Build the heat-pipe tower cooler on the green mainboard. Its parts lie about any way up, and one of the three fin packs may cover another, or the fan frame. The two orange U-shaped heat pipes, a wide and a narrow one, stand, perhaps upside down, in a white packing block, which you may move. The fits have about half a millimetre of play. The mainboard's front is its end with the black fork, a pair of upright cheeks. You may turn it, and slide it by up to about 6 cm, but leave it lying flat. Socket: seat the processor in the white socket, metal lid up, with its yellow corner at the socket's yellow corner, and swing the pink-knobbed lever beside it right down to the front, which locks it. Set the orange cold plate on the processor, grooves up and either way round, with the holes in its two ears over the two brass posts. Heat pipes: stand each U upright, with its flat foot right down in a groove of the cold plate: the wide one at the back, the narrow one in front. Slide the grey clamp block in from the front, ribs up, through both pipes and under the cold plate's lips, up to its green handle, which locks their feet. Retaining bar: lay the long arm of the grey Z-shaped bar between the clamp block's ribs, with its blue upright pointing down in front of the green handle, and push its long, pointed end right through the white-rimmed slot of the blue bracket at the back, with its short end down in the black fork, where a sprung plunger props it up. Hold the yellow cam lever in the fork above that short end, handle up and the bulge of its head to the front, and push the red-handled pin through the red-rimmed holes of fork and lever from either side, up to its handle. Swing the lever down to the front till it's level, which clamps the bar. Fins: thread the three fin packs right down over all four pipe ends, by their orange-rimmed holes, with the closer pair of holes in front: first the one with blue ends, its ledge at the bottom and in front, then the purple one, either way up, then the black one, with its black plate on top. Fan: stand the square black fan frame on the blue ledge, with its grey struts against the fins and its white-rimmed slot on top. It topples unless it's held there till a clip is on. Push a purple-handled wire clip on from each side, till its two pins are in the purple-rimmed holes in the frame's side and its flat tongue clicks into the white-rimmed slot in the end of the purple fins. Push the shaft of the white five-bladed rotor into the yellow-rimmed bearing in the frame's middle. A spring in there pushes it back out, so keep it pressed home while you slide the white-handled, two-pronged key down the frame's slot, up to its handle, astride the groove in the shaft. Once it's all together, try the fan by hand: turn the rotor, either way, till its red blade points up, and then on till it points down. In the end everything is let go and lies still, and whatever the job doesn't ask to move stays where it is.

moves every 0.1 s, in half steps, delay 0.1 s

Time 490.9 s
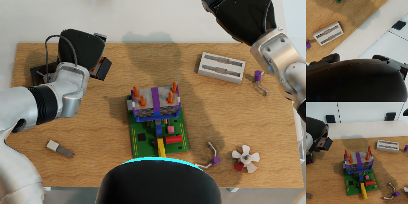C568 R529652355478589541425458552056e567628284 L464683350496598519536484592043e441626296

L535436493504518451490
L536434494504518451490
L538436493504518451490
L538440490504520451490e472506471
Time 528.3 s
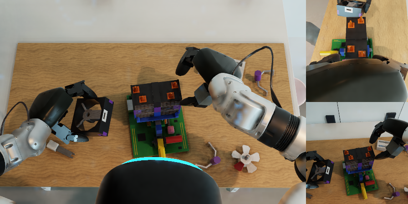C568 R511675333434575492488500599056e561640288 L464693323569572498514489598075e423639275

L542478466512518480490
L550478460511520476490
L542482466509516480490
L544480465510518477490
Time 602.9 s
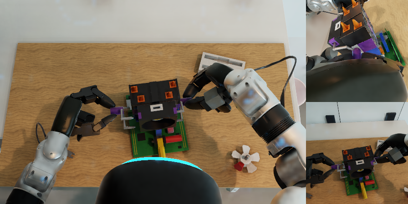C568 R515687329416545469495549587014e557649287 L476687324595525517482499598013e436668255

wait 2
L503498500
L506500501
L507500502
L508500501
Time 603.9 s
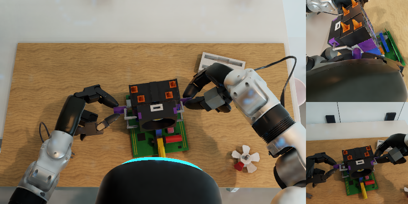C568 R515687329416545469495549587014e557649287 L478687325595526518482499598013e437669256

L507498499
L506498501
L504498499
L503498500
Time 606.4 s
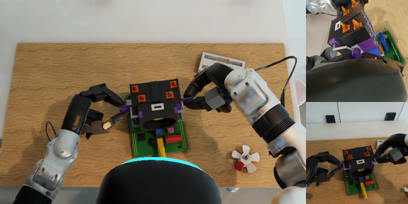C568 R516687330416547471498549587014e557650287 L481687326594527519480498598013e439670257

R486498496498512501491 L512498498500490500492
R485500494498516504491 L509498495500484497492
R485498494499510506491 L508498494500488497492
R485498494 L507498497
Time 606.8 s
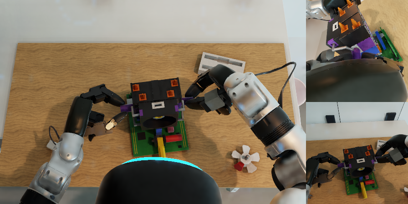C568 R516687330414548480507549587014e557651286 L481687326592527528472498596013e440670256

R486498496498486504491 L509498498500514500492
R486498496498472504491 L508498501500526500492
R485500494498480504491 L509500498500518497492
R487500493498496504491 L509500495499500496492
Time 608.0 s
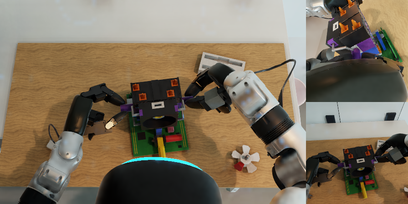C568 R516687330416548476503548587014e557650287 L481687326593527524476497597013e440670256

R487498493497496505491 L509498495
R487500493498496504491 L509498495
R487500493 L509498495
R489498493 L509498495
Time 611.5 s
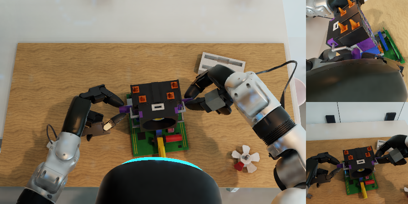C568 R516688329415546474500549587014e557650286 L480687325594526522478498598013e439670256

R494500499 L506502501
R494498499 L506502501
R496498498
hold
hold
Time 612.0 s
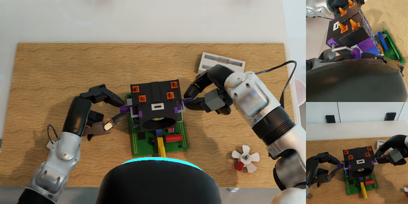C568 R516688329415546474500550587014e557650286 L481687325594526522477498597013e439670256

hold
R497500500500500500524 L502500499500500500525
R500500500500500500524 L502500499500500500525
R500500500500500500515 L502500499500500500517
R501500502500500500512 L498498501500500500512
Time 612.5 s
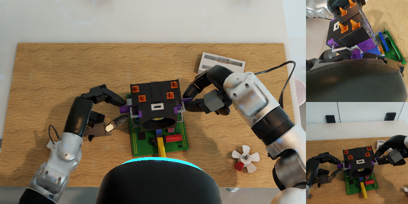C568 R515688329415545473500550587021e557650286 L481688325594526522478498597021e439670256

R509496505500500500509 L492492499500500500509
R518494506500500500507 L485488497500500500507
R525490508500502500506 L478482497502500499506
R526486510502502499506 L475484497502498499505
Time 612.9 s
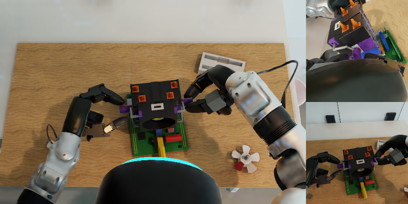C568 R517687329415544473499551586026e558650286 L480686325594526521478498598027e438670255

R524486511502500499505 L475484497
R516490508502500499505 L482488499
R515492509502502499505 L484488500
R516492508502502499505 L486490498
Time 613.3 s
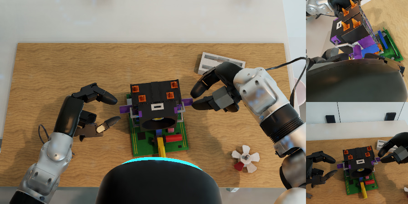C568 R519686330414544473499551586026e559648286 L477685324594526522478498597027e437668254

R517490509502502499505 L483488498
R519490511503502498505 L483490498
R519490511502500496505 L482490499
R517492509502500496505 L484492500
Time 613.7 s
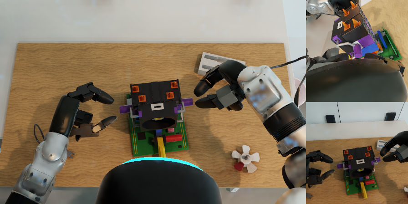C568 R521684331414544473498551586026e560647286 L475683324594526522478498598027e436668253

R513494507503502498505 L490494500
R509498505502502499505 L493498501
R507496505502502499505 L493498501
R507496505502502499505 L493498501
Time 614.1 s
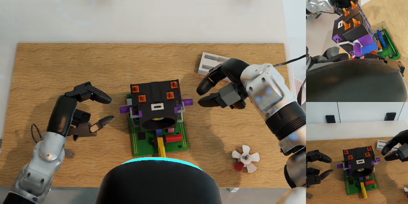C568 R522684331415544472498551586026e560647286 L474683324594526522478497598027e435667253

R507498505502502499505 L494500499
R504498505502502499505 L496500501
R504498505502502499505
R502498503502500499505
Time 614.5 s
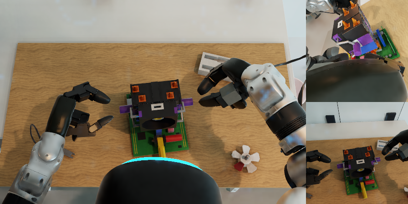C568 R523684331415545473499551586027e560646286 L474683324594526522478498597027e435667253

R501498502502500499505
R501500502500500500505
R500500500500500500505
R500500500500500500505
hold
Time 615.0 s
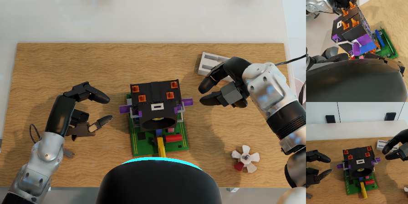C568 R523684332415545474500550587027e560646286 L474683324594526523477498597027e435667253

hold
L493488498
L485478497500502503500
L475484492501508517500
L467494488504512530500
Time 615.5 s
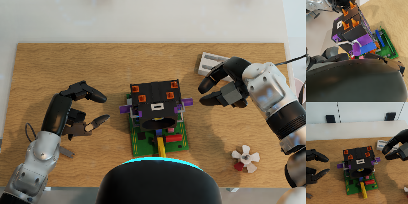C568 R523684332415545474500550587027e560646286 L471680323593529521479497598027e433665253

L466506486506514539523
L467510488507514543523
L471514490507514543518
L471518490507514543512
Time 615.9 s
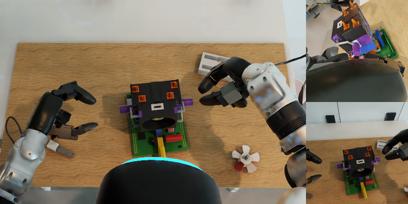C568 R523684332415545474500550587027e560646286 L465682321585551514489490599041e428659252

L473520488507516543509
L472522487507516543507
L470524488507516543506
L470524488505514545505
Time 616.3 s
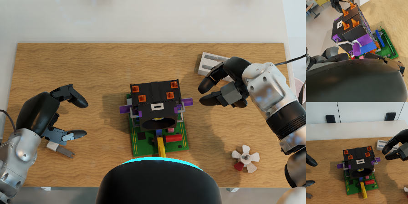C568 R523684332415545474500550587027e560646286 L460685319570571509502485599045e424654253

L468524489506514546505
L469524487506514546505
L468522489506514546500
L468522489508514545500
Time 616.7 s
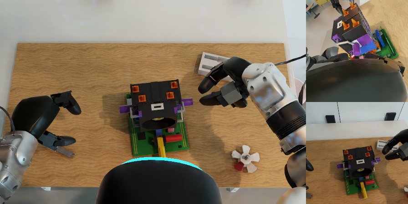C568 R523684332415545474500550587027e560646286 L455689317550587505516485598046e422650253

L467522491508514545500
L467522491508514545500
L467522491506514546500
L467524491506514546500
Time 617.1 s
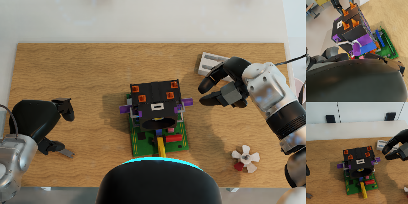C568 R523684332415545474500550587027e560646286 L451692315529596504527487595046e421647254

L467526491506514546500
L465526492508516545500
L468528492507514541500
L471528495506510533500
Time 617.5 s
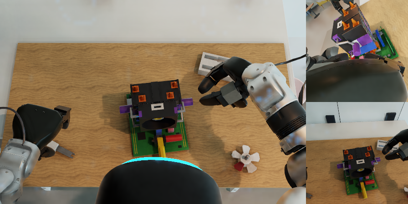C568 R523684332415545474500550587027e560646286 L447696313505600505539493592046e421646254

L476526499507508528500
L480524498505506522500
L486516501504504515500
L490512503503500507500
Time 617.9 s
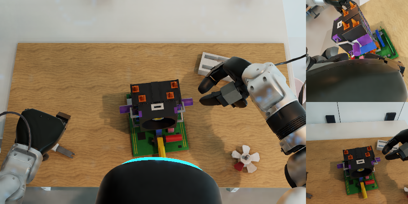C568 R523684332415545474500550587027e560646286 L443701312489599507545498589046e421647255

L493512503
L493514503
L493516503
L495516504
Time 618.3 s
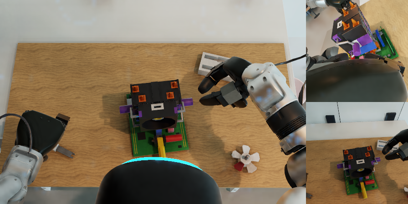C568 R523684332415545474500550587027e560646286 L443703312489599508544498590046e422648255

L497512502
L496506501
L496502501
hold
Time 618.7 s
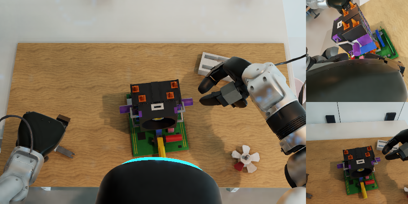C568 R523684332415545474500550587027e560646286 L443705312489599508544498590046e422649255

L497500502
L497500502
hold
hold
hold
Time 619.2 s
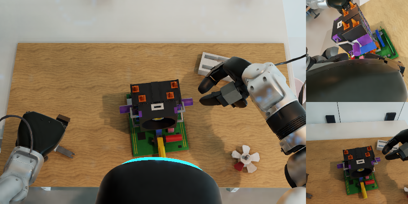C568 R523684332415545474500550587027e560646286 L442705312488599508544498590046e422650255

hold
L498506501
L498510501
L498514501
L498514501
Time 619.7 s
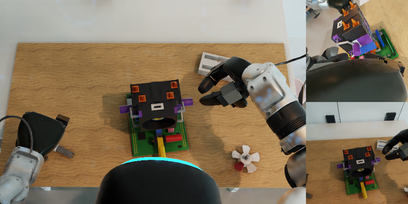C568 R523684332415545474500550587027e560646286 L442706312488599509544497590046e422651255

L498514501
L498516501
L500512500498502501473
L500510500498502501473
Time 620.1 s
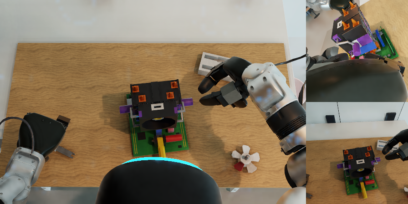C568 R523684332415545474500550587027e560646286 L442709313488599509544498590043e423652255

L502504499500502500461
L502502499500502500471
L502500499500502500485
L500502497500500500489
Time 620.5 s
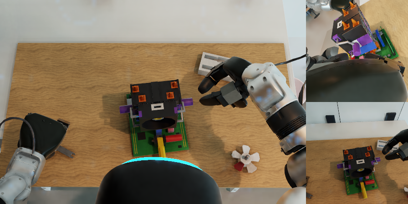C568 R523684332415545474500550587027e560646286 L442709313487599509545498589016e423652256

L500500497500500500489
L499500498500500500489
hold
hold
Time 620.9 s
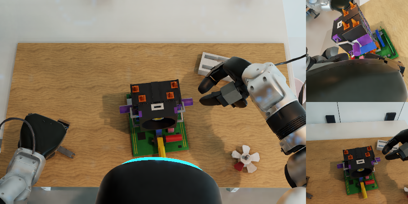C568 R523684332415545474500550587027e560646286 L442709313488599509545497589016e423652255

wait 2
L500488500
L500474500
L495434509509494498490
L486400521520490497490
L479394535532484495490
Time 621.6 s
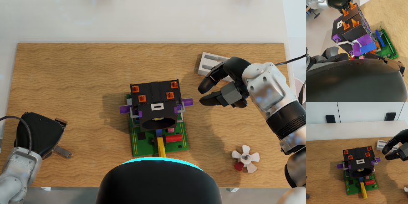C568 R523684332415545474500550587027e560646286 L440701312486598511543496590016e421648254

L478398546541482493490
L473406550545480492490
L466408547545478495490
L465410549545478495490
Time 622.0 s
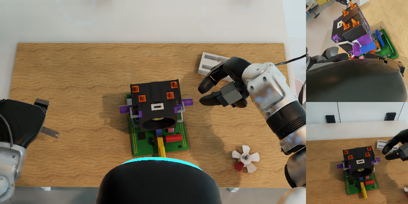C568 R523684332415545474500550587027e560646286 L435686319487594531532474591016e420642251

L463410547546478497490
L465412546546478497490
L464412544545478495490
L462412543545478495490
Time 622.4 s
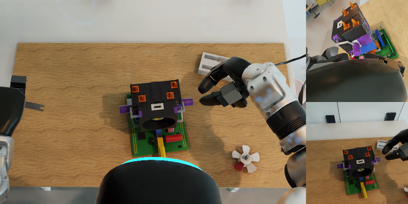C568 R523684332415545474500550587027e560646286 L430672326484584552520451585016e420643251

L461412541545478495490
L458414541546476497490
L457414539544476498490
L457416539543476499490
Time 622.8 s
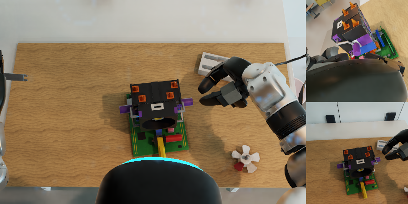C568 R523684332415545474500550587027e560646286 L425659332481571568510433573016e421646253

L457416537542478498490
L457420532542476498490
L456424528540476496490
L453432517539472494490
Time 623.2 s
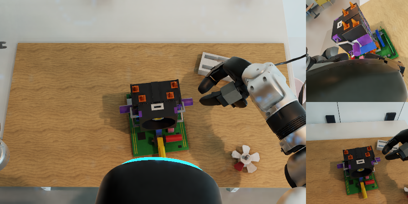C568 R523684332415545474500550587027e560646286 L419645339473553580499417555016e423650259

L451446506537472491490
L448458490535468490490
L448462480534468488490e511514517
L447468468533466487490e510514510
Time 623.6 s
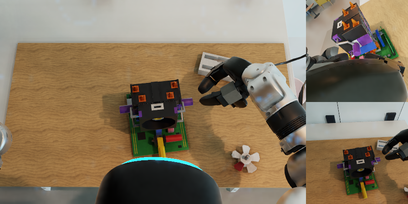C568 R523684332415545474500550587027e560646286 L410637339460536584484407533016e426654264

L446476464530466483490
L445482460531466481490
L445482457529466482490
L447482456529468482490
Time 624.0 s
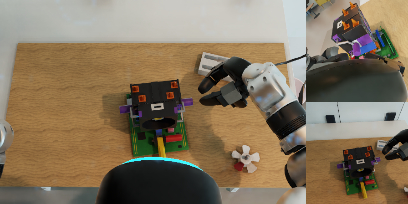C568 R523684332415545474500550587027e560646286 L402635334449529581471406515016e428657266

L447482456529468482490
L448484457529468482490
L447486456528466480490
L449490456528466480490
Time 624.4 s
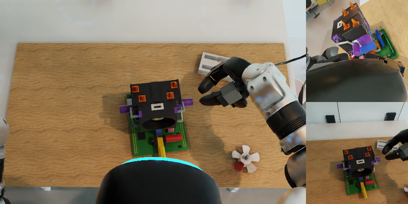C568 R523684332415545474500550587027e560646286 L392633325435522573458410490016e431660269

L449492456528468480490
L456500458525468480490
L460502460524468478490
L471516464518468475490
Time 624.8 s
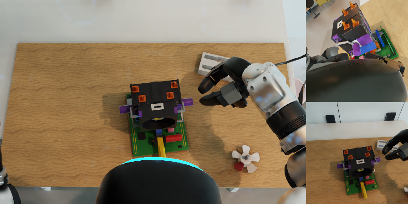C568 R523684332415545474500550587027e560646286 L383633318424520562451419467016e434661273

L478530466516470472490
L496548473508472468490
L507558477505474468490
L521566481501476466490
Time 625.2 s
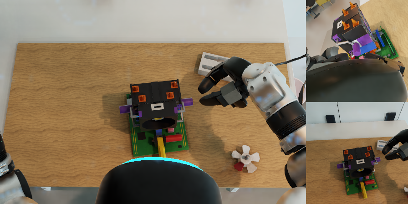C568 R523684332415545474500550587027e560646286 L381639312420530551444431453016e437661278

L525568483499476467490
L521544491498484478490
L521542491498486478490
L524552491498484476490
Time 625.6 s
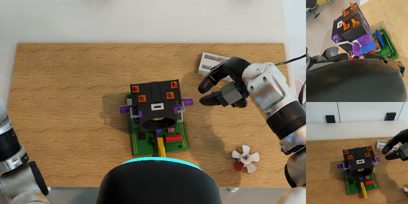C568 R523684332415545474500550587027e560646286 L384652308421547540438444445016e443663282

L522542498499488480490
L521542494497486480490
L522550493497484477490
L522542498499490480490e537498524
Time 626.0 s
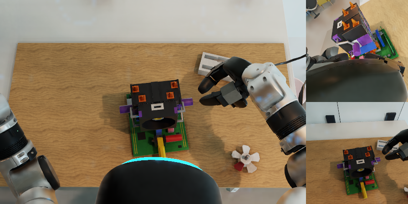C568 R523684332415545474500550587027e560646286 L387663306427561532436455438016e448664285

L522542498498490478490e536494525
L525544496497486477490
L520536499496490483490
L528536500495494481490
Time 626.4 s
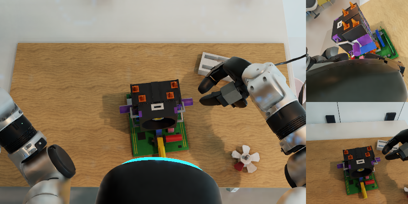C568 R523684332415545474500550587027e560646286 L391673303436573524435465433016e454663288

L541538503493494478490
L540530509494496479490
L549524510489502480490
L559522509487506480490
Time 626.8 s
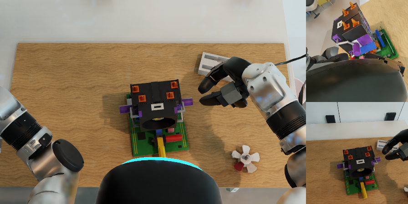C568 R523684332415545474500550587027e560646286 L397680302445581519434472431016e457662290

L561516513487508480490
L560508511485508484490
L566508512482510484490
L561506513483512485490
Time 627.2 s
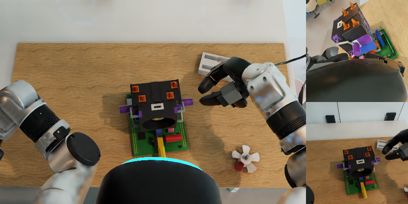C568 R523684332415545474500550587027e560646286 L410687302462592512427478435016e466660293

L561504513485512484490
L565506514483512482490
L562504517485512484490
L561506515485512484490
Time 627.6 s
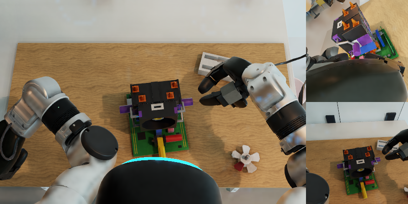C568 R523684332415545474500550587027e560646286 L422691302476597504422483440016e474657294

L567508516485514481490
L562506517488514484490
L561506515486514486490
L565510517486514483490
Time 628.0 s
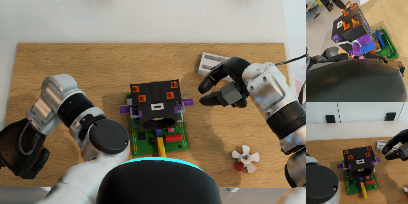C568 R523684332415545474500550587027e560646286 L433695302490599495417488445016e479653296

L564512523489514480490
L553518522493514485490
L540520522495512491490
L532518523498512494490
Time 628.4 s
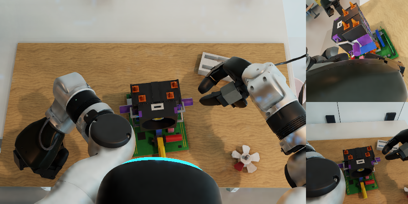C568 R523684332415545474500550587027e560646286 L442700302501599487414494449016e481650296

L528514526501510494490
L520508525502510496490e497478512
L514504524503508498490e496476514
L505496522502510503490
